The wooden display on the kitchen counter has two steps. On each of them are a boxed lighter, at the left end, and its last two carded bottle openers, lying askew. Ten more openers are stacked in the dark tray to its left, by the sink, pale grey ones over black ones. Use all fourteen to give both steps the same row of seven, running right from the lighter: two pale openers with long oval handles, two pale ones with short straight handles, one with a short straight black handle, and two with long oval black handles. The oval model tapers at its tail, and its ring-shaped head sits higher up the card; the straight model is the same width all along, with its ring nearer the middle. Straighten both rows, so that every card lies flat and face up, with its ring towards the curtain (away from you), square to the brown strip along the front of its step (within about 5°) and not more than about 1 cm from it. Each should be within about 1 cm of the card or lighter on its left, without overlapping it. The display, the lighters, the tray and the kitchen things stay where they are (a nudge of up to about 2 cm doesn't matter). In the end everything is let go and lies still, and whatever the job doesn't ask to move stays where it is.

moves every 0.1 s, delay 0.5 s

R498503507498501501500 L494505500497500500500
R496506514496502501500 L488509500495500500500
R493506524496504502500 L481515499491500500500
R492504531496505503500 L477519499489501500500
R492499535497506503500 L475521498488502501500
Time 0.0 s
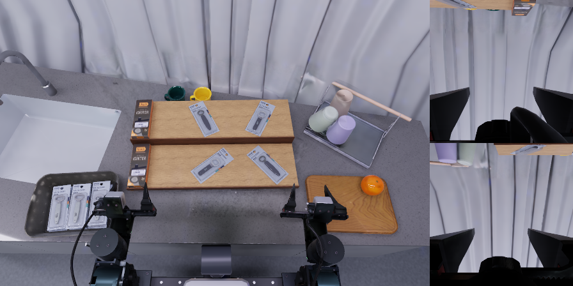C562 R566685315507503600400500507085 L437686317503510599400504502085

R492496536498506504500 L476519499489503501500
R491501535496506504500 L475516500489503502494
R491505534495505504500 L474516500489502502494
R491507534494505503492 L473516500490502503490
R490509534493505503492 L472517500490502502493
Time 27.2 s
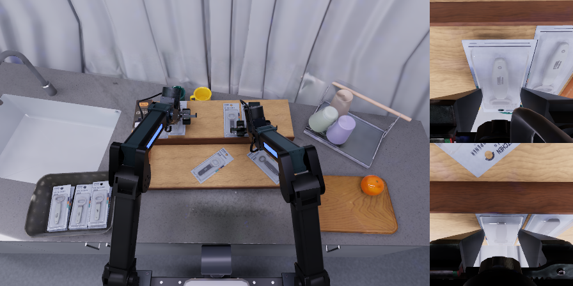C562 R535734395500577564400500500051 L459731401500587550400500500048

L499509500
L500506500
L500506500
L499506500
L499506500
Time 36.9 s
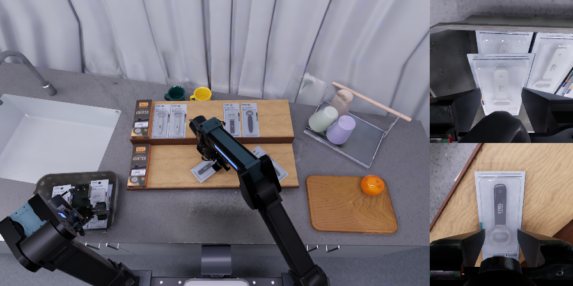C562 R498743358505600502439501579049 L389745316495587549400499491051

hold
hold
hold
R501493500500498500490 L501492502
R502486500500497500490 L502485503
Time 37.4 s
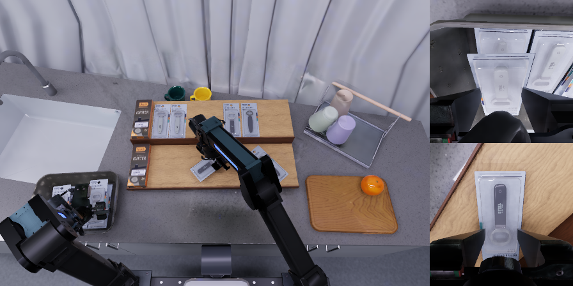C562 R498741358504600504439500579049 L389744316495587550400499491051

R507480500500491500490 L508477508
R511477501500486500490 L515474511
R515480501500483500490 L521480516499501499490
R516484500499481499490 L525488520
R515490500499480500490 L526493522
R515495500500479500490 L525493524
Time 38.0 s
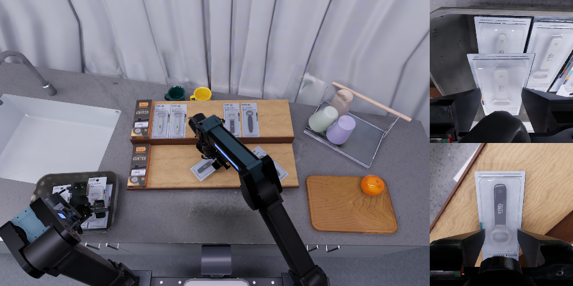C562 R498737358504600504435500576049 L389739317494586551400499491051

R514498501500478500490 L524494524
R513499503501477501490 L524494525499499500490
R513500502500478501490 L523493525
R514500503500478501490 L524494525
R513502502501478501490 L524495524
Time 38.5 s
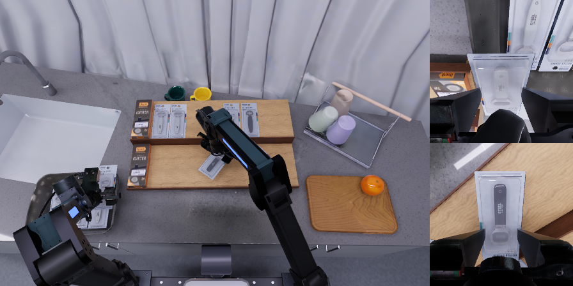C562 R506730358505600504417501556049 L402732328497586551400500495051

R512503502501478501490 L524495524
R510511504501480502490 L523495524499499501490
R509519504501481502490 L523495524
R506527503501486502490 L523496524
R502530503501490502490 L523496525
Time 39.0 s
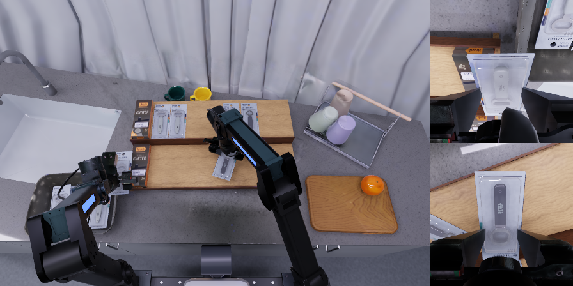C562 R513731359504600505403502526049 L415728340498586551400500496051

R499528503500495502490 L523497525
R499524502500497502490 L523499525499499501490
R498517502 L524501525
R498513502 L524501525
R498508501 L523501525
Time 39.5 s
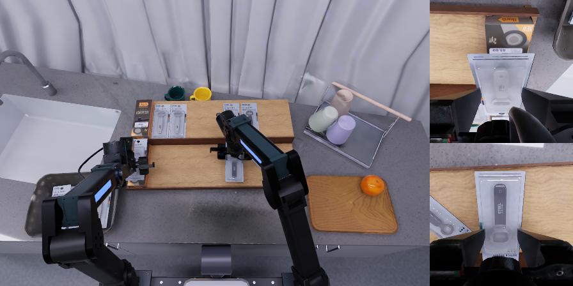C562 R517738359502600506400502503049 L427725351498586551400500496051

R498505500 L523502525499499502490
R498504500 L523503525
R498503500 L523503525499500502490
R499503500 L523503525
L523503525
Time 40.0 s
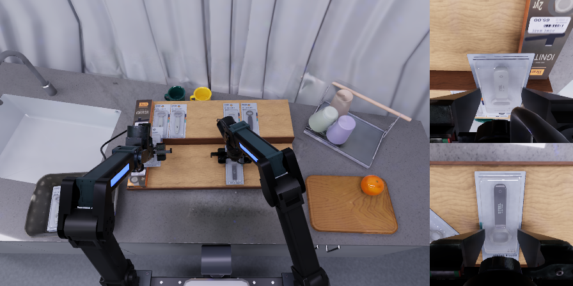C562 R517746360502600507400502500049 L442724364500586550400501497051

L523503525
L524504525
L523504524499499502490
L522504524
L522504524499499502490
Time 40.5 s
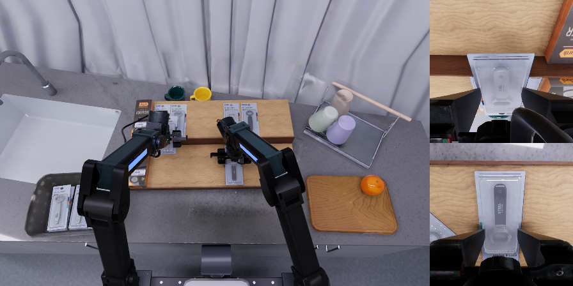C562 R517747360500600506400500500049 L455724377500587550400501498051

L523505524
L521508522499500502490
L518511518
L512511513
L505515507499499503490
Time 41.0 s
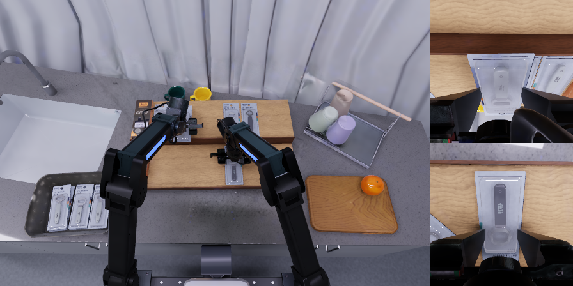C562 R517747360500600506400500500049 L467724388501586550400501499051

L499518503499498503490
L497519502500498503490
L498515503
L498511503
L498511502
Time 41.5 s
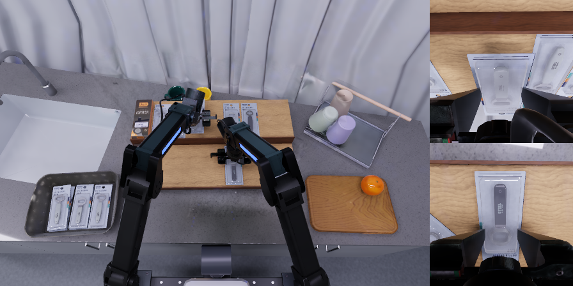C562 R517747360500600506400500500049 L478726397502587550400502501051

L498512502
L497513501
L497512501
L497510501
L497508501
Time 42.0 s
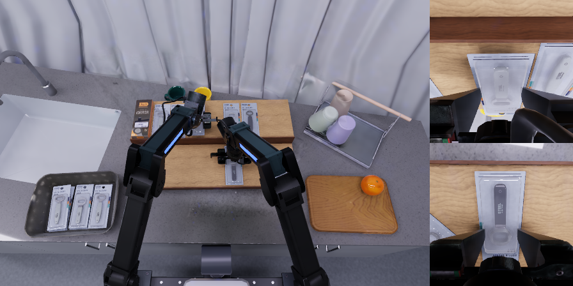C562 R517747360500600506400500500049 L478731398501587550400501500051

L497507501
L497506501
L498506501
L498506501
L497506501
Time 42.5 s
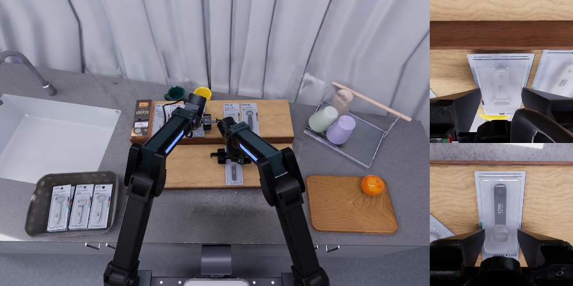C562 R517747360500600506400500500049 L478734398501587550400501500051

L498503501
hold
hold
hold
hold
R500500500500500500514 L500500500500500500514
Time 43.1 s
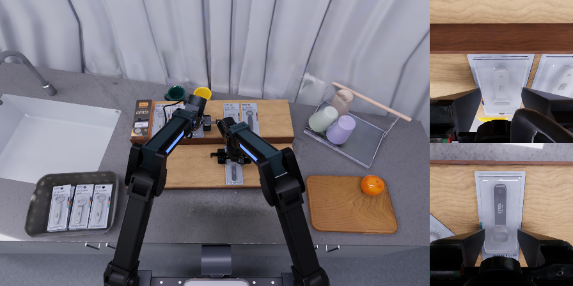C562 R517747360500600506400500500049 L477735398499587550400500499051

R500500500500500500508 L500500500500500500506
R500500500500500500506
hold
hold
hold
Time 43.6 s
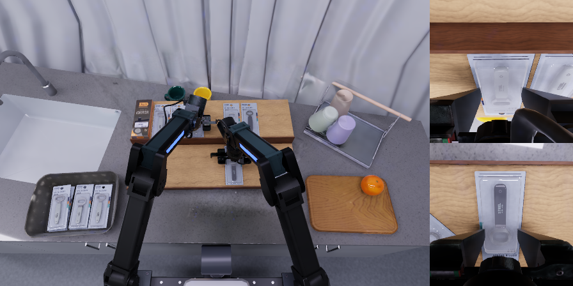C562 R517747360500600506400500500050 L477735398499587550400499499052

hold
R500492500 L500493499
R500485500 L499485499
R503473500 L497473497
R504464500501498500500 L495463496
R516473500503491501500 L484473490500500499500
R527487499505485501500 L475488482498500500500
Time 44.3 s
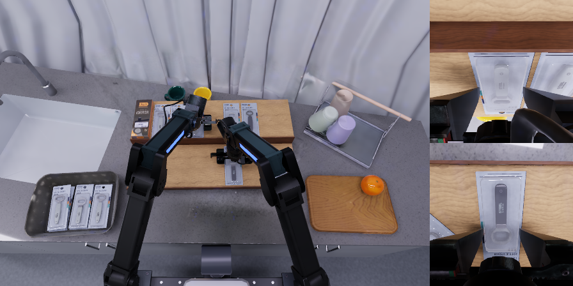C562 R517747360500600506400500500057 L477735398499587550400499499057

R533497500506481501500 L467500479
R531499502507479502500 L469501480499500500500
R529499503507479503500 L472498482500501499500
R529499504507479503500 L473498483500501499500
R529499503508479502500 L471499482500501499500
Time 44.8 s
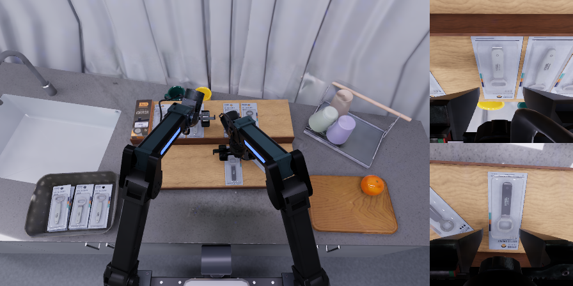C562 R522737359499600508400500491057 L472726394498588548400499498057

R529498503508478503500 L471499481500501499500
R529499503508478503500 L471499481500501499500
R529499502507479503500 L472499482500501499500
R521502502506482502500 L472499482500501499500
R514505502505486502500 L472499481499501499500
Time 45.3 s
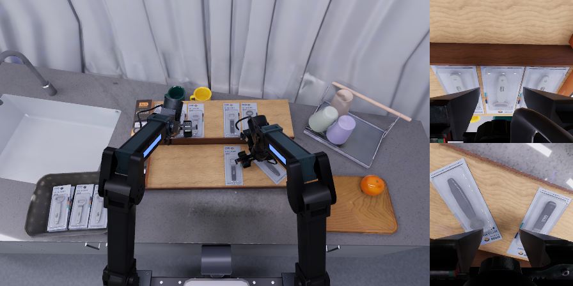C562 R538738358493599515408499462057 L456728383497589545400499496057

R504503502503492502500 L471499481
R499500502502496502500 L471499481500501499500
R496498501 L471499481500501499500
R496499500 L472499481500501500500
R497499500 L472500480499501500500
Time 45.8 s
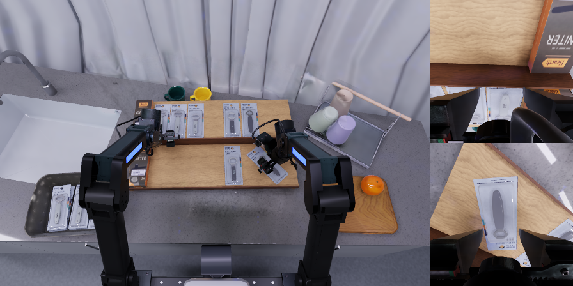C562 R551740357486597520421501438057 L441730374497591542400499494057

R497498500 L472500481
R498498501 L471500480500502499500
R499498501 L471500480500502499500
R499498501 L471500481499502499500
L472500481
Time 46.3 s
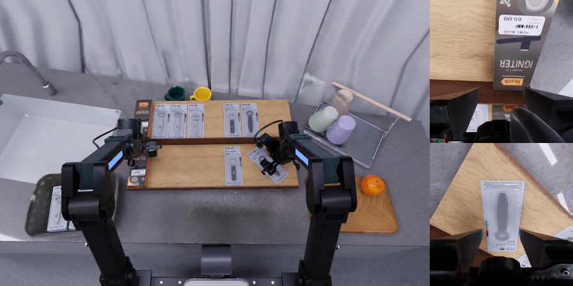C562 R551740357484597521423501436057 L426732364496592539400499492057

L472500479499501500500
L473500479
L473500480499501499500
L472500480
L472501479499502499500
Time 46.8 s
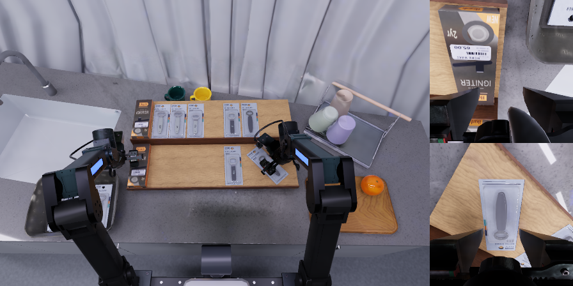C562 R551740357483596521423501436057 L410734354496593536400499491057

L473502479
L474503479499502499500
L474505478498502498500
L474505478498502498500
L474504479499502499500
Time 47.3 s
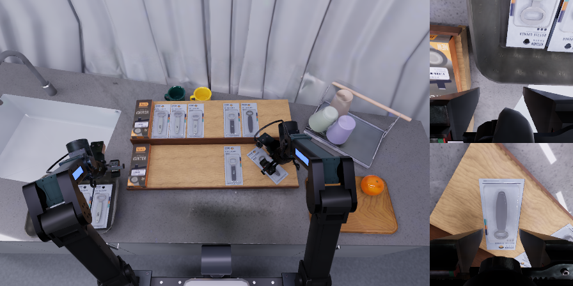C562 R551740357483596521423501436057 L394735344495594534401499489057

L474503479499502499500
L474503479499502499500
L474503480499501498500
L474504480
L474504479499502498500
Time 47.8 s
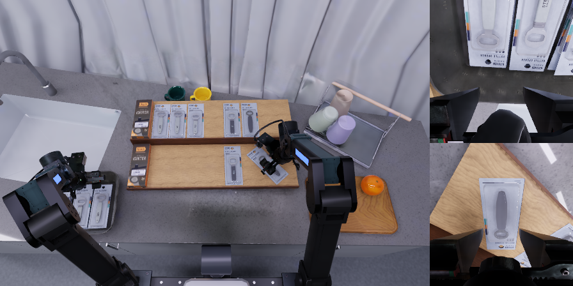C562 R550740357483596521423501436057 L381737335494595531401498488057

L477503480
L487501488499502498500
L491501491
L491502491
L490502490
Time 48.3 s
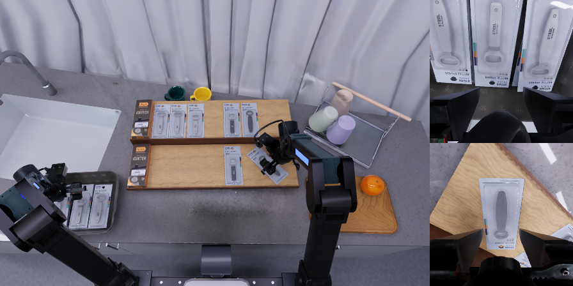C562 R550740357483596521423501436057 L364740324494596528401498486057

L492501493500501498500
L496500496
L498502497
L499503497
L499503497
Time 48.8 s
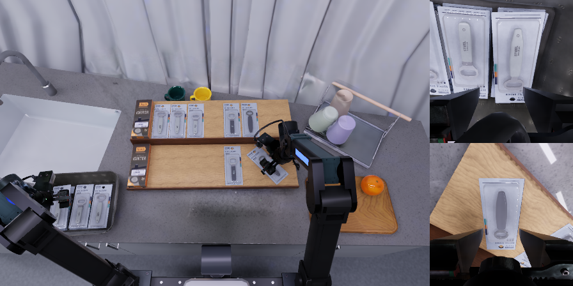C562 R550740357483596521423501436057 L355741318494596526401498486057

L498503498
L498503498
hold
L502500501
L502499503
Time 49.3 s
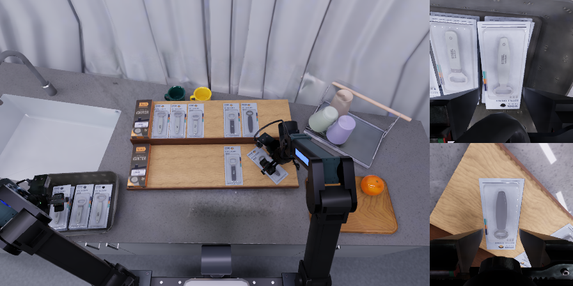C562 R550740357483596521423501436057 L352743316495597525401498486057

L502499503
L503499502
L504499502
L503499501
L502499500
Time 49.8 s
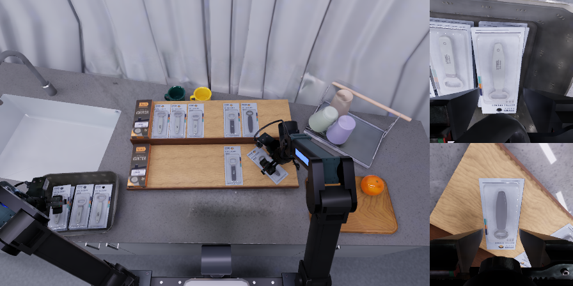C562 R550740357483596521423501436057 L351744315495597525401498486057

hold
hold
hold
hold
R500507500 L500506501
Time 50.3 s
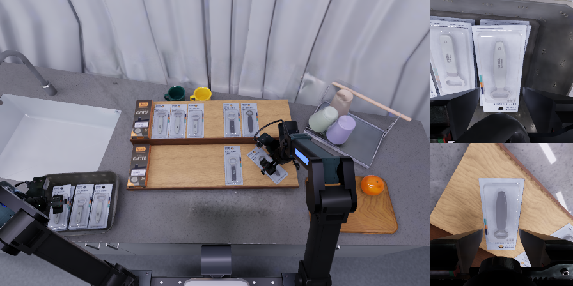C562 R550740357483596521423501436057 L351744316496596526401499487057

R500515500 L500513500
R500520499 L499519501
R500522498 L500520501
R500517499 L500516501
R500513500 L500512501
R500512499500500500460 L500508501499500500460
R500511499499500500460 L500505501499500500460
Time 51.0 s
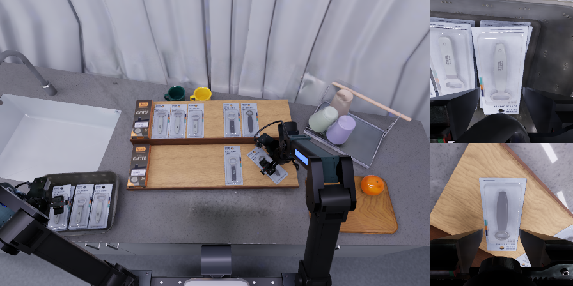C562 R550743358483596521423501436057 L352747316496596526401500487057

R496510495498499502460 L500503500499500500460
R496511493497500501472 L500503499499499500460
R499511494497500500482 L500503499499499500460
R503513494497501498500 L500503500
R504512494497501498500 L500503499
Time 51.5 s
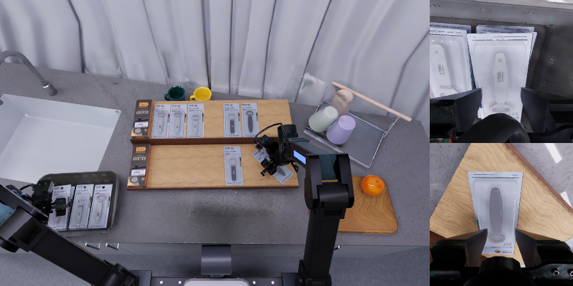C562 R552745359485596524423504436029 L351751316496596526401499488048

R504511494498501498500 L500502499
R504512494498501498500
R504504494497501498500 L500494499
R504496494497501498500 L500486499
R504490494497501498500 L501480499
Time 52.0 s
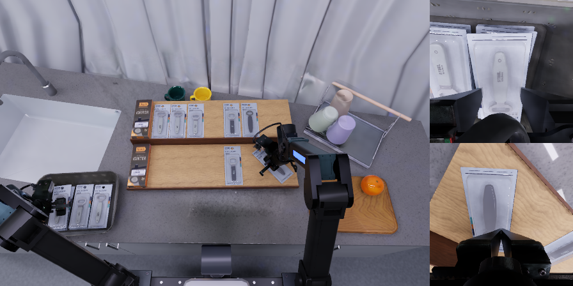C562 R549745359481595523424501435000 L351751316496597526401499488048

R504485495498501498500 L499476501
R503490499 L499483502
R502496499 L499491501
R502501498 L500496500
R502501499 L499496501
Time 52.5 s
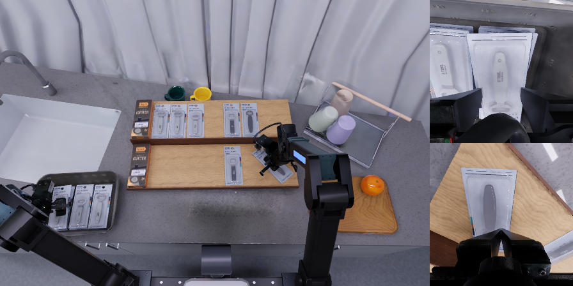C562 R550744358482596521424500435000 L352749315497597525401500487048

R502501499 L499496501
R502501499 L499495501
R502501499 L499496501
L499497501
hold
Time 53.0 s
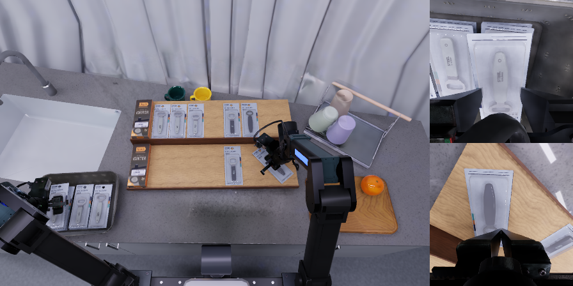C562 R550741358482596521424500435000 L352746316496597525401500487048

hold
hold
hold
hold
R505497502500500500540
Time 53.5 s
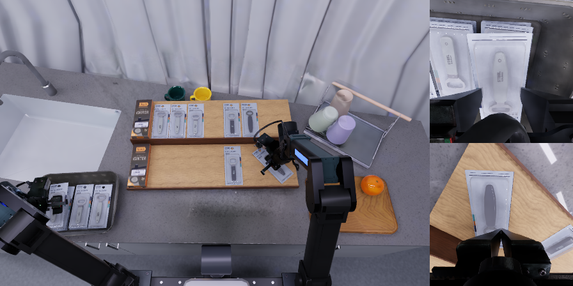C562 R550741357483596521423501436000 L352745316496597525401499487048

R510493503500501500540
R511494504500501500540
R508498503500500500528
R507501502500499500514
R507503502500499500505
R504503502
R500502501
R499501501
R499501501
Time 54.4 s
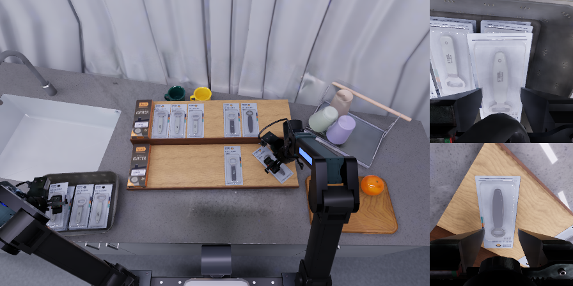C562 R555739358484597521422501438057 L352744316496597525401499487048

R499501501
R499501501
hold
hold
hold
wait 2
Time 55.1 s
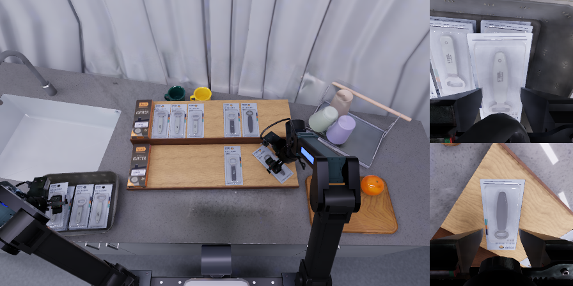C562 R556740358485597521422501437057 L352744316496597525401499487048

R500507501
R500514501
R500518501
R500518500
R500514500
R500511500
R500506500501500500460
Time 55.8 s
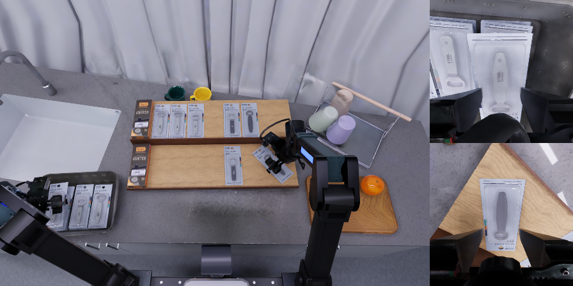C562 R556742359484597521422501437057 L352744316496597525401499487048

R500504500501500500460
R501504500501500499460
R502504500501500499460
R502504500500500499460
R502497500
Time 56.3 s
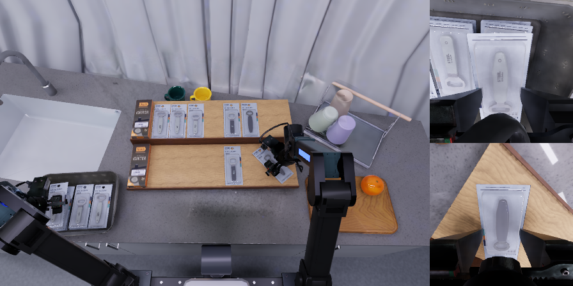C562 R555747359483596521423500437052 L352744316496597525401499487048

R502489500
R502483500
R501477500
R500483500
R501491499
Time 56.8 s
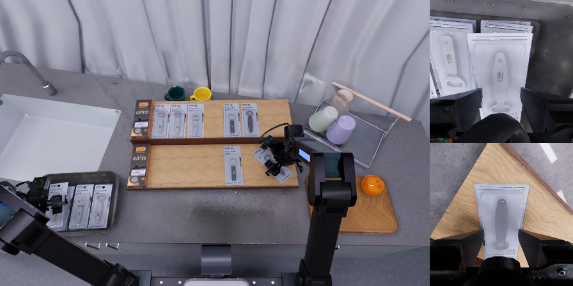C562 R555747359482596521423499437052 L352744316496597525401499487048

R501496499
R501497500
R501496500
R501496500
R500497501
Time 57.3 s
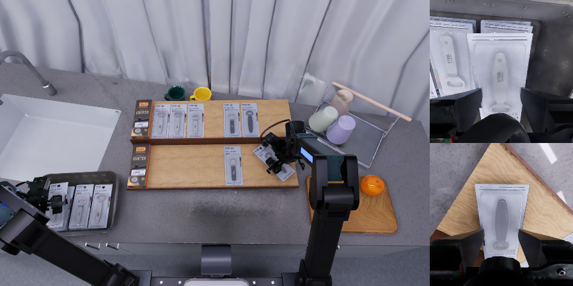C562 R556742359483596521423500437052 L352744316496597525401499487048

hold
hold
hold
hold
R500492500 L503494501
R500484500 L506486502
